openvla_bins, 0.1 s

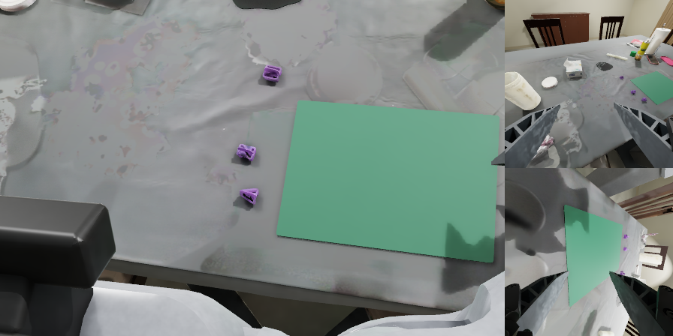R 342 2 790, -62 16 77, -77 -33 -55, 62. L -437 -56 713, 50 -46 73, 85 41 -32, 82. Camera 858, -17 -35 -92

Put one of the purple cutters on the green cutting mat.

128 126 129 129 130 127 192 128 128 128 128 128 128 255
